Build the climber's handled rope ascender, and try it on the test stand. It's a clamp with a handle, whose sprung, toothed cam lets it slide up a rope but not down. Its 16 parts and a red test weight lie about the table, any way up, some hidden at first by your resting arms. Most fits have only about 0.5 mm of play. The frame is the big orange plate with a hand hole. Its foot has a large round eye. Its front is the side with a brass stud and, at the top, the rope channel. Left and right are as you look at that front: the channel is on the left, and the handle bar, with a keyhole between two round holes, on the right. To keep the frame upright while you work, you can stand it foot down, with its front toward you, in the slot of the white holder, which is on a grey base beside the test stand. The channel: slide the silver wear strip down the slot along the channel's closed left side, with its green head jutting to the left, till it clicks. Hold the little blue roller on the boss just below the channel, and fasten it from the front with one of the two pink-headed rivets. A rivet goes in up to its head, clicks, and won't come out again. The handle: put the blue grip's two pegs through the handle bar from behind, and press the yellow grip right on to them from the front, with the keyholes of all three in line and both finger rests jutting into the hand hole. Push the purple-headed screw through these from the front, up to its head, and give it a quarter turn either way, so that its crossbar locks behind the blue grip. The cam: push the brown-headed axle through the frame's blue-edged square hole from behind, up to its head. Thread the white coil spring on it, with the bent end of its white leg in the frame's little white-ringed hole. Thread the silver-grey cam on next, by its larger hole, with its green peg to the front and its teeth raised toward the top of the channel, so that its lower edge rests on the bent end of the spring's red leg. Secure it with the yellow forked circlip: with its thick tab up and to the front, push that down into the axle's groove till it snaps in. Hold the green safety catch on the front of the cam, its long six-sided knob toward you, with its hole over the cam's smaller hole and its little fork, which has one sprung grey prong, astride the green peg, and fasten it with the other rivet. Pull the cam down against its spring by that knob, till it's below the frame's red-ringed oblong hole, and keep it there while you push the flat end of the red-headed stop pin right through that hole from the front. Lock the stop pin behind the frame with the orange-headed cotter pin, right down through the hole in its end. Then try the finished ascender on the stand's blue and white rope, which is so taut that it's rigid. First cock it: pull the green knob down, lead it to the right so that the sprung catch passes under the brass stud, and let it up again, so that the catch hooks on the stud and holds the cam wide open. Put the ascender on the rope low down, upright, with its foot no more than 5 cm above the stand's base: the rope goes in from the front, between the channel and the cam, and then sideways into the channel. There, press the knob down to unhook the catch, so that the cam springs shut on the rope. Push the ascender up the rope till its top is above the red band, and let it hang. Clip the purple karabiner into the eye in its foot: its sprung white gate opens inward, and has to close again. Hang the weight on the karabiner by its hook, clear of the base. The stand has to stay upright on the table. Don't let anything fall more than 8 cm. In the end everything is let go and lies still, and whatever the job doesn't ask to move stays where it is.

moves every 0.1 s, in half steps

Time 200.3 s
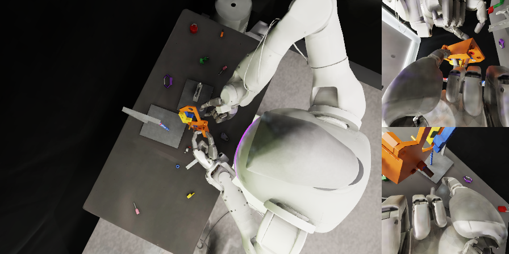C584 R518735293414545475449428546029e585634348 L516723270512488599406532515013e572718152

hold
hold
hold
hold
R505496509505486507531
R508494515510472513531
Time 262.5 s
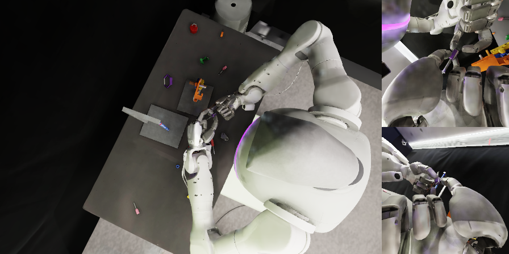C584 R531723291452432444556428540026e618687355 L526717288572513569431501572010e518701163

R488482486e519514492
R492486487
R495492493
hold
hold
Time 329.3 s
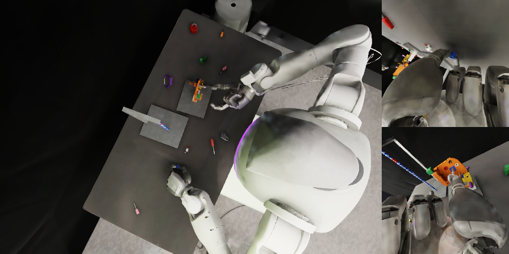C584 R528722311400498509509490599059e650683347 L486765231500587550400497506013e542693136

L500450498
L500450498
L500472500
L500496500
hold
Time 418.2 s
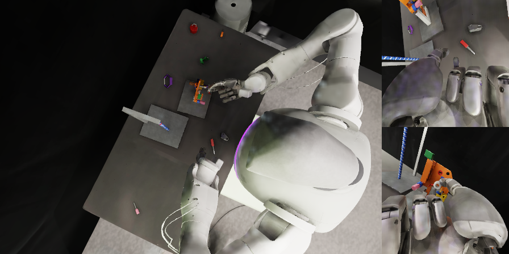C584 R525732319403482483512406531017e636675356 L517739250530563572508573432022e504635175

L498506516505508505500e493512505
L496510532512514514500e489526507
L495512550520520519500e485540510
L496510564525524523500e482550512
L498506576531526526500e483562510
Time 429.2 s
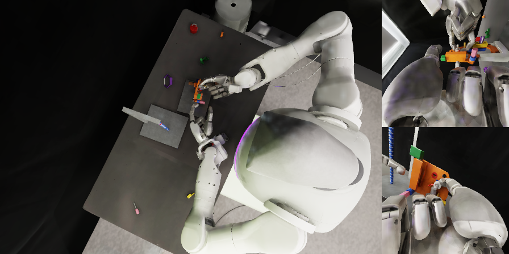C584 R514731323403480485513408536017e630679357 L517728297534494594423555532058e510697174

hold
hold
hold
hold
R500500500500500500514
R500500500500500500512
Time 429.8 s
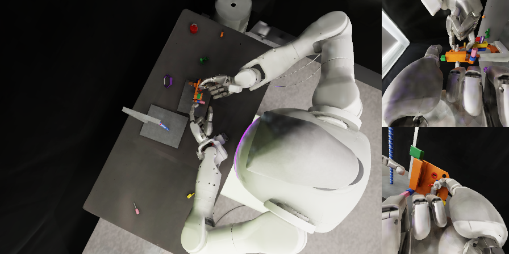C584 R514731323403480485514408537021e630679357 L517728297534494594423555532058e510697174

R500500500500500500510
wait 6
R502500500
R504500499
R504500499
R508502497
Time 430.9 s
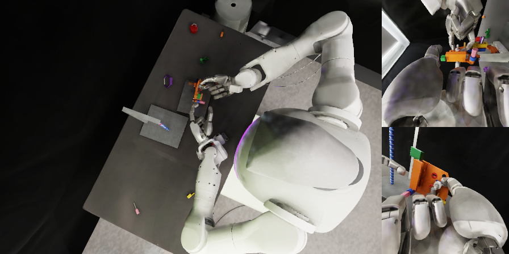C584 R515731323403479485514408537025e631678357 L517728297534494594423555532058e510697174

R513502496
R515502496
R514500498
R512500498
R510500497
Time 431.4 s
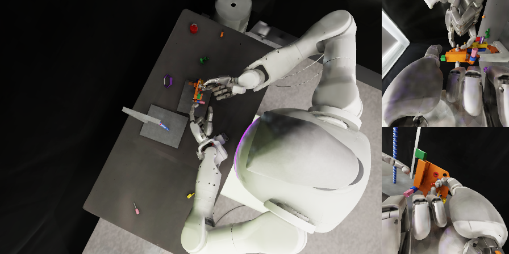C584 R518731322403479485514408537025e632677356 L517728297534494594423555532058e510697174

R506500497
R506502497
R508502497
R510500499
R508500499
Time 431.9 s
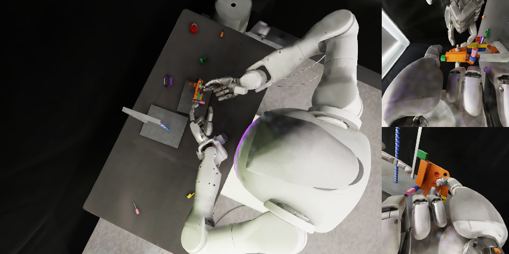C584 R520731322403479485514408537025e634676356 L517728297534494594423555532058e510697174

R506500499
R506500497
R508502497
R506502499
R506500499
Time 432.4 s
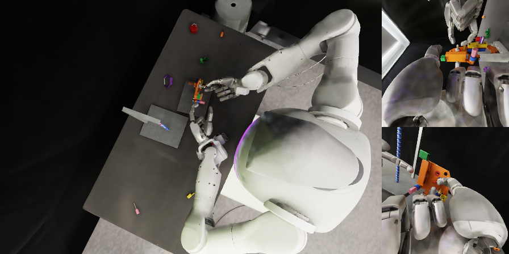C584 R522731321403479485514408537025e635676356 L517728297534494594423555532058e510697174

R506500497
R508500499
R508500499
R506502497
R504502499
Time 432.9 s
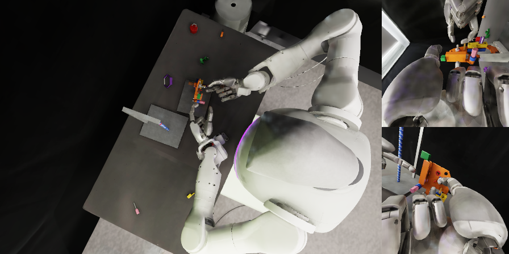C584 R523731321403479485514408537025e635675356 L517728297534494594423555532058e510697174

hold
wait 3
L505506495498512512493
L510512487499524522493
L510512487501526526500
L512512487503524527500
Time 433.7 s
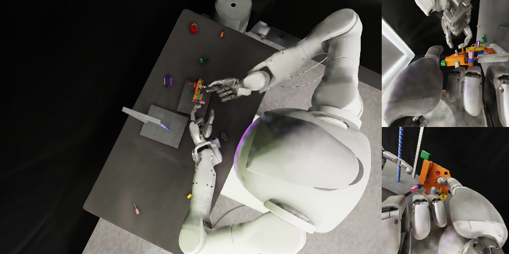C584 R524732321403480485514408537025e636675356 L519730295548500588421544543053e508694174

L510512487503524527500
L510512487501526526500
L512512487501526526500e499494496
L512512487501524526500e501498496
L510514485501524526500
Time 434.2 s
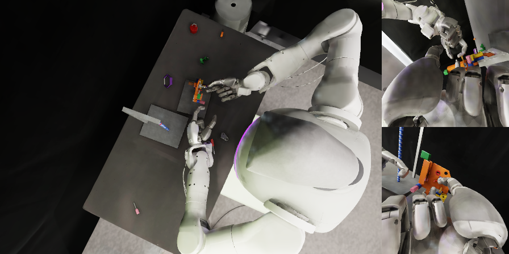C584 R524732321403480485514408537025e636675356 L523734292567515573426522564053e507690174

L510512485503526527500
L512512487501526526500
L512512487501524526500
L512512487501524526500
L512512487501526526500e497498504
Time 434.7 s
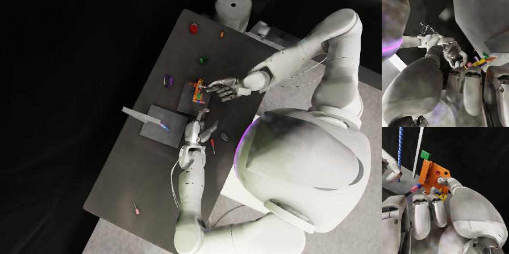C584 R524732321403480485514408537025e636675356 L526738288577533555441504580053e504687177

L512510487503526527500e499500504
L512512487501524526500
L511512489501526526500
L512512487503526527500
L512512487503526527500
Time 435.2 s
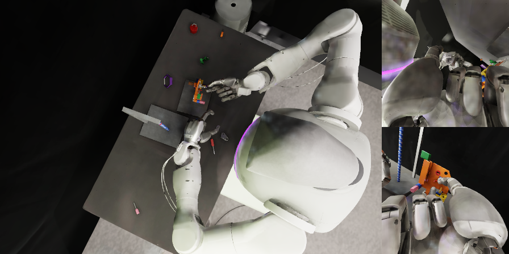C584 R524732321403480485514408537025e636675356 L530741284577552536463490592053e503684179

L512512487501526526500
L512512487500524528500e495492509
L512512487501524526500e497494508
L512512487501526526500
L512510487503526527500
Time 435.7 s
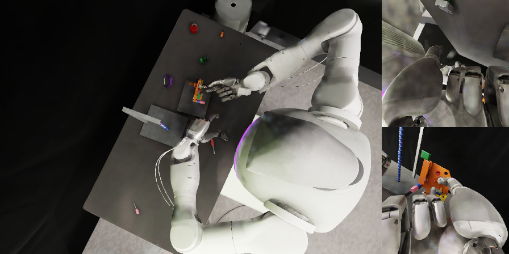C584 R524732321403480485514408537025e636675356 L533744281569569521487484598053e501681182

L512510487501526526500
L511512489501526526500
L511512489503524527500
L512512487503524527500
L512512487501526526500
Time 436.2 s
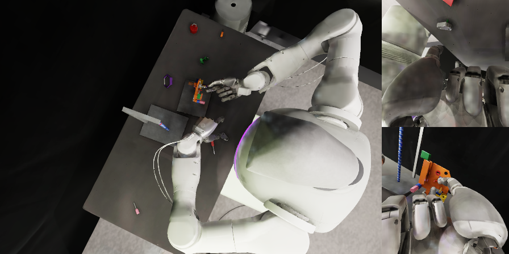C584 R524732321403480485514408537025e636675356 L537748277550586505518483597053e499676187

L512510487501524526500
L507506495500514514500e493472521
L505506495500512512500e493470525
L507508493502518518500
L507506493502516518500
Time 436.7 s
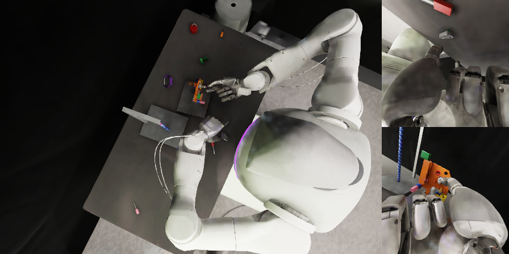C584 R524732321403480485514408537025e636675356 L539750275537593499535487593053e497670193

L507506495500514516500
L507506495500514514500
L507506493500514514500e499468526
L505506495500512512500e498464528
L504504497501510510500
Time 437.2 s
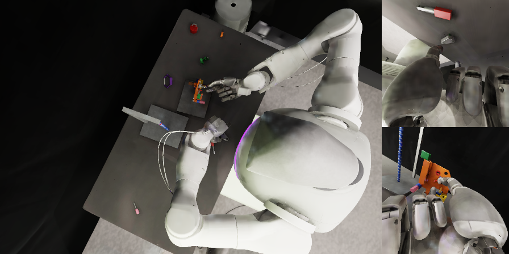C584 R524732321403480485514408537025e636675356 L541752273523597495549493587053e497664198

L504504497501508510500
L503504496501508510500
L503504496501508508500e501474522
L503504496501508508500e503470527
L504502497501508510500
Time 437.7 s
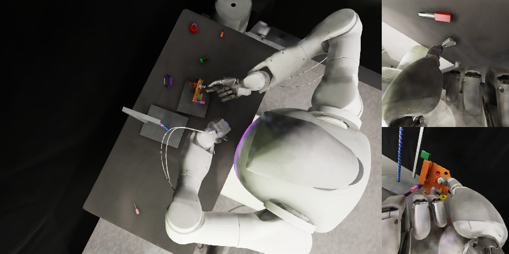C584 R524732321403480485514408537025e636675356 L542753272515599494555496583053e497660203

L504502497501508508500
L503504496501508508500
L503504496501508508500e505478523
L504504497501508508500e507474527
L504502499501508508500
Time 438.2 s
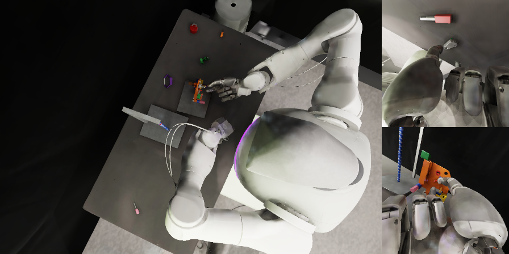C584 R524732321403480485514408537025e636675356 L543754271507600494561501579053e498655207

L502502498501508508500
L502504498499506508500
hold
Le503490506
Le501492506
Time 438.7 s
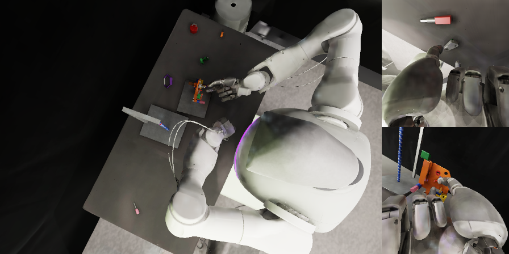C584 R524732321403480485514408537025e636675356 L544755270502600494565504576053e499654210

hold
hold
hold
L498508500502500500491
L496518497502500498491
L497520496
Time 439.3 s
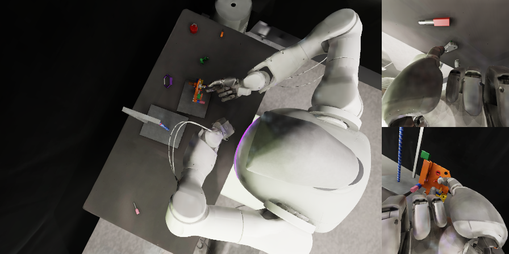C584 R524732321403480485514408537025e636675356 L543757270502600495565503576044e499655210

L498518498502498500500
L498516498e502500512
L498512498e504496515
L498510500
L500512500
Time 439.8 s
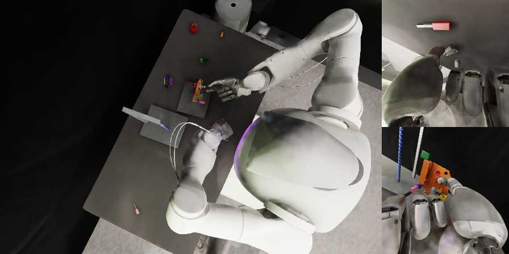C584 R524732321403480485514408537025e636675356 L543760270502600496564502577044e499656212

L500512500
L500510500502500500500
L500510498
L498510498
L498508500
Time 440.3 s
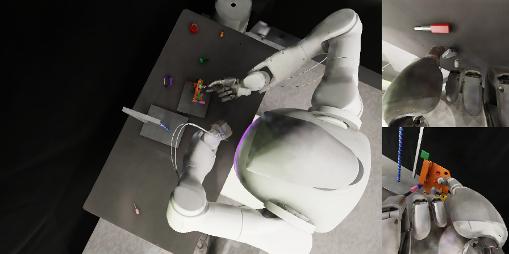C584 R524732321403480485514408537025e636675356 L543763269502600496564502577044e499657212

L500508500e503496510
L500504500e503494510
L500504500
L500506500
L500508500
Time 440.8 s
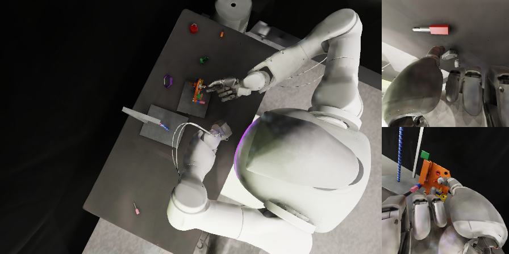C584 R524732321403480485514408537025e636675356 L543765269502600496564502577044e500658214

L500508500
L500508498
L500508498
L502508500
L502506500
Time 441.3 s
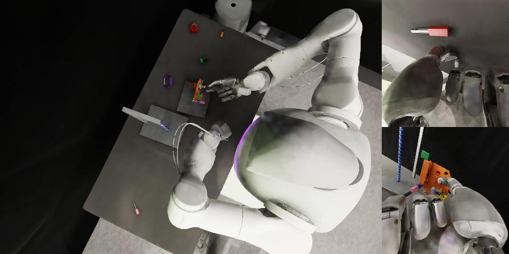C584 R524732321403480485514408537025e636675356 L543767269502600496564502577044e500659214

hold
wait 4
L500502500
L500504500
hold
L500502500
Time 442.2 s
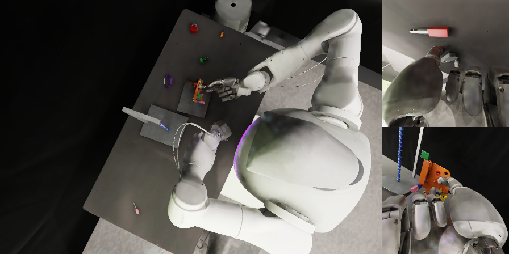C584 R524732321403480485514408537025e636675356 L543768269502600496564502577044e500660214

L500504500
hold
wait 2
L500498500
L498496498
hold
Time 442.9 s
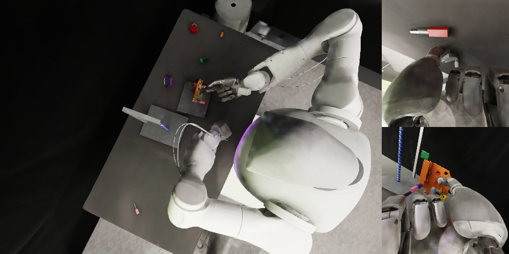C584 R524732321403480485514408537025e636675356 L543768269502600497564501577044e500660214

hold
hold
hold
L500500500500500500460
L500500500500500500460
L500500500500500500475
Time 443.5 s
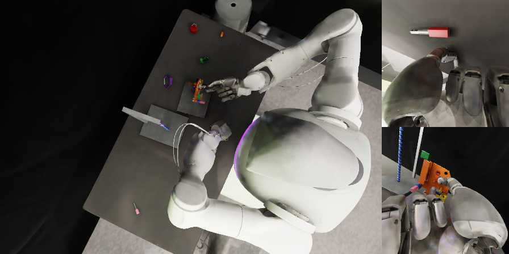C584 R524732321403480485514408537026e636675356 L543768269502600497564501577027e500659214

L500500500500500500475
L500500500500500500475
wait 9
L500478500
L500456500
L498448502
L500448502
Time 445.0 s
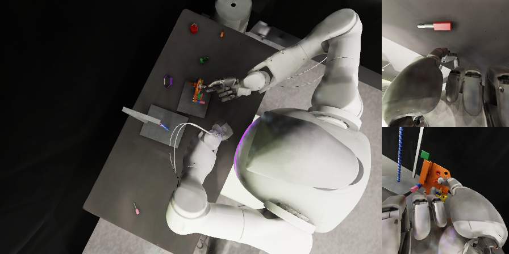C584 R524732321403480485514408537026e636675356 L543759269502600496564502577027e499654212

L500470502
L498492502
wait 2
Le500500500
L500498500498496498490e500500498
L502496502497490496490e500498498
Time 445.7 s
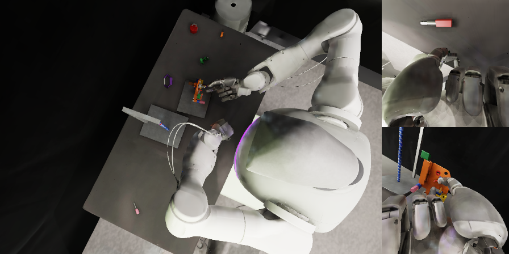C584 R524732321403480485514408537026e636675356 L543756269503600496562501578027e499651211

L501494504497484494490e500498498
L501494506495480491490e501496496
L501492506493476491490e501498496
L501492506491472489490e499496496
L499490508490470487490e499496496
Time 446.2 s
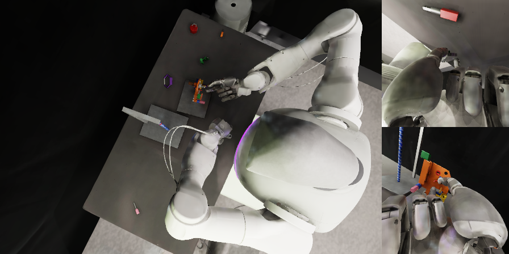C584 R524732321403480485514408537026e636675356 L543754271515599491543502590027e499650210

L497490510490466487490e499496494
L494490511488462486490e499494494
L494488511486460484490e499494494
L492488511486458482490e499494492
L490490511484456482490e499494492
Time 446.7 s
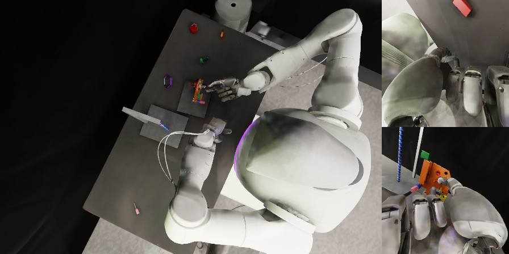C584 R524732321403480485514408537026e636675356 L542751274534593488507510599027e499649208

L489490511482454482490e499494492
L487488510483454480490e499494492
L485490508483454480490e499492492
L483492508481454479490e499494492
L483492506479452477490e499494490
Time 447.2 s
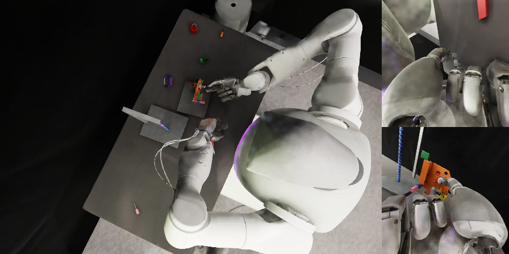C584 R524732321403480485514408537026e636675356 L538748277555583492472528592027e499648206

L481492506479452477490e499492490
L481492504479456477490e499492490
L484492502479456477490e499494490
L484492502479456477490e499494490
L484494500481458475490e501494492
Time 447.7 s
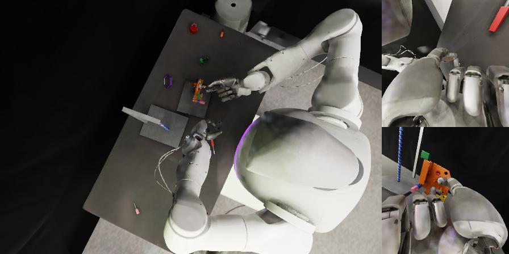C584 R524732321403480485514408537026e636675356 L532746278575566507445556561027e499646203

L486494500481458475490e501494492
L486494500481462475490e501494492
L488492498483464476490e501494492
L488492498483466478490e501494492
L490494499485468478490e501496492
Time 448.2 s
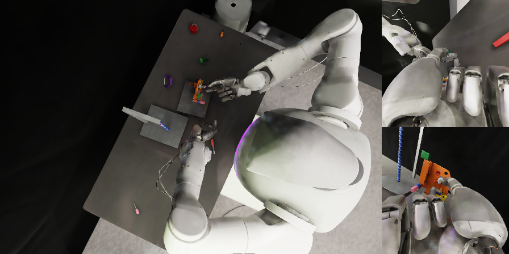C584 R524732321403480485514408537026e636675356 L529744278583550525444577530027e499644201

L490494499487470478490e501496494
L492494499488474480490e501496494
L494494501490478483490e501496494
L494494499492482485490e501498496
L494494499492484487490e501498496
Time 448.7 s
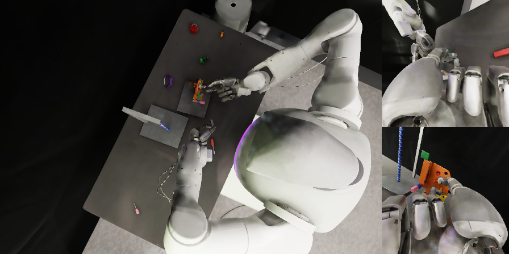C584 R524732321403480485514408537026e636675356 L526742278583539540454588510027e499643200

L496496499493486489490e500498498
L498498500497492492490e500500498
L500500500499496496490e500500500
Le500500500
hold
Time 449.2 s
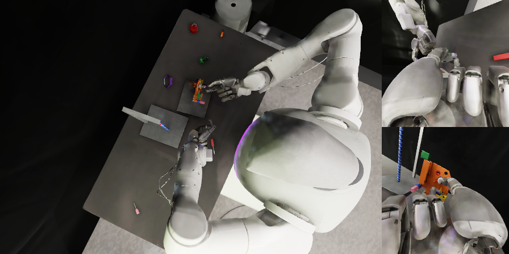C584 R524732321403480485514408537026e636675356 L526742278583536544458590506027e499643199

hold
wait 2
R506490489508488501524
R509480475518476500524
R509484475520474499513
R509490479518476500500
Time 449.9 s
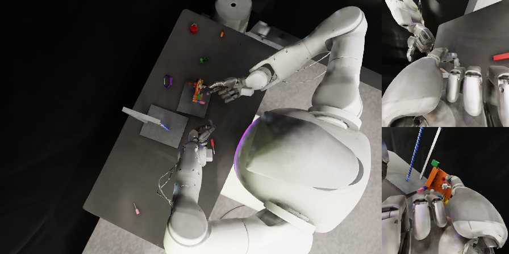C584 R526729316407482467509404527049e637672356 L526742278583536544458590506027e499643199

R506494487512484502500
R506498485512484500500
R509498477518478498500
R506498487512486500500
R506502487512484502500
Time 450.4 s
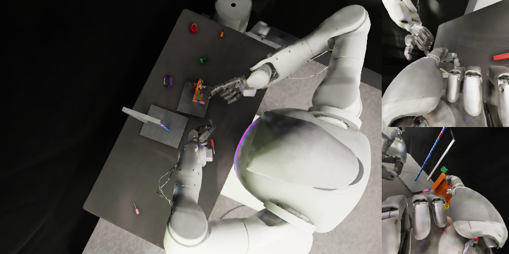C584 R528728311414487450505401516049e638670356 L526742278583536544458590506027e499643199

R509504477518476500500
R506502485510484499500
R506506487510486499500
R507512481516480500500
R504510484512484500500
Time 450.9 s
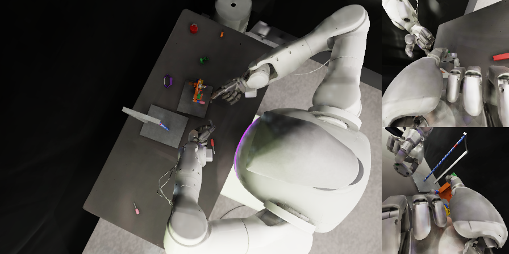C584 R530731307424495435503400504049e638670356 L526742278583536544458590506027e499643199

R506510485510484501500
R509514481514480502500
R506512483514484500500
R504514484512484500500
R504518484512484500500
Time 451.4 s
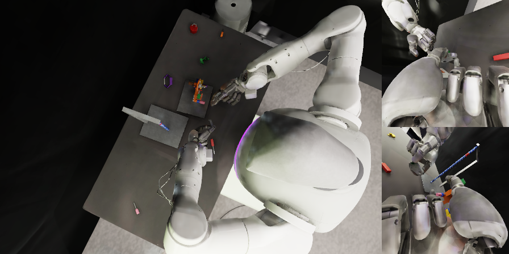C584 R532735302436504423504400492049e636672357 L526742278583536544458590506027e499643199

R506516485510484499500
R504512488508488501500
R501512490506492501500
R503514490506492501500
R503512490508490501500
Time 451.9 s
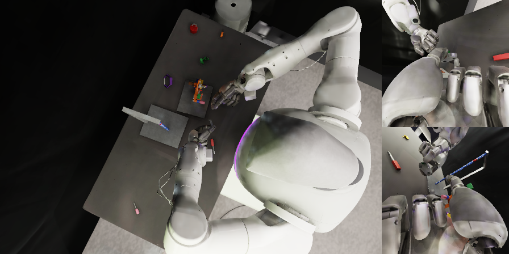C584 R533738300444509418505401485049e634673357 L526742278583536544458590506027e499643199

R503512490506490499500
R503510492504492499500
R501508492506494501500
R501508494504494501500
R499506494
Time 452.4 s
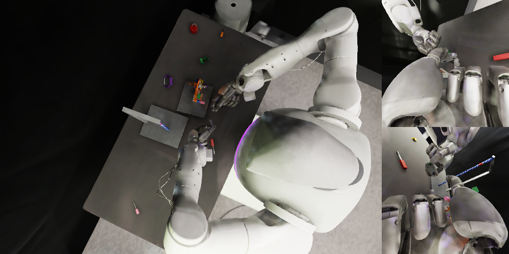C584 R534741298449513415506402481049e632675357 L526742278583536544458590506027e499643199

R497502492
R497502492
R497502494
R497502494
R497502494
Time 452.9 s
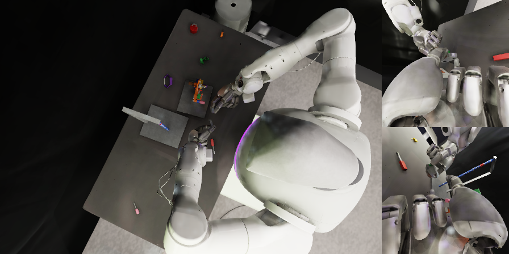C584 R533741296450513415506402481049e631676357 L526742278583536544458590506027e499643199

R497502494
R495500493
R495500493502500500500
R497502494
R497502494
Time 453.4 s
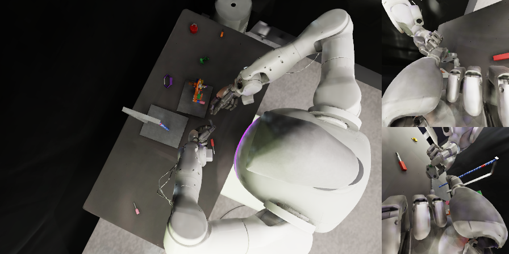C584 R532742294450514415506402480049e629677357 L526742278583536544458590506027e499643199

R497502494
R497502494
R499502496
hold
hold
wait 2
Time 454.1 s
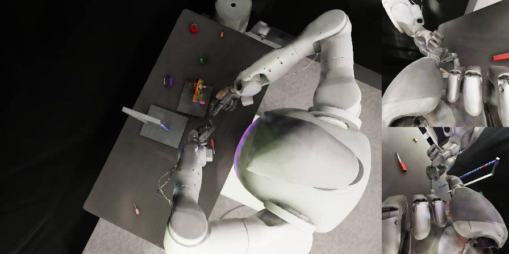C584 R532742293450514415506402480049e628678357 L526742278583536544458590506027e499643199

R497500494502498500484
R494502487504498501484
R492502487502498498495
R494502487
R493500489502500500500
